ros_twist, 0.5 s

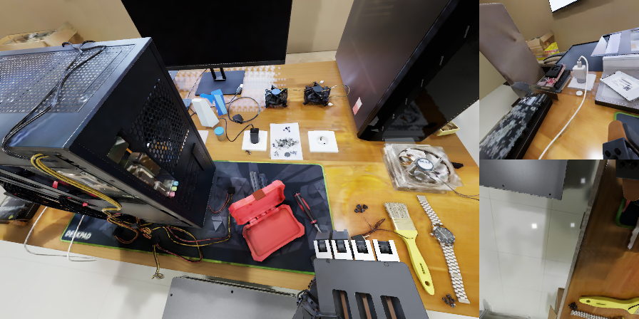R 300 -273 31, 7 -20 -98, -84 51 -17, 44, tips -97 -76 147, -100 -120 152, -75 -137 150, -37 -90 41, -19 -109 34. L 510 471 113, 53 48 -70, 82 -51 27, 97, tips -95 63 157, -137 165 150, -113 186 147, -37 90 43, -19 109 34. Camera 283 -124 499, 51 17 -84, 12 -98 -12

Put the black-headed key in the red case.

right_twist: {linear: {x: 0.005, y: 0.013, z: -0.014}, angular: {x: 0.08, y: -0.05, z: -0.11}}
right_gripper: {position: 0.052}
right_thumb: {thumb_x: 0.000, thumb_y: 0.004, thumb_z: 0.004}
right_index: {index_x: -0.011, index_y: -0.014, index_z: 0.003}
right_middle: {middle_x: -0.011, middle_y: -0.015, middle_z: 0.003}
right_ring: {ring_x: 0.000, ring_y: 0.000, ring_z: 0.000}
right_little: {little_x: 0.000, little_y: 0.000, little_z: 0.000}
left_twist: {linear: {x: 0.000, y: 0.000, z: 0.000}, angular: {x: 0.00, y: 0.00, z: 0.00}}
left_gripper: {position: 0.096}
left_thumb: {thumb_x: 0.000, thumb_y: 0.000, thumb_z: 0.000}
left_index: {index_x: 0.000, index_y: 0.000, index_z: 0.000}
left_middle: {middle_x: 0.000, middle_y: 0.000, middle_z: 0.000}
left_ring: {ring_x: 0.000, ring_y: 0.000, ring_z: 0.000}
left_little: {little_x: 0.000, little_y: 0.000, little_z: 0.000}
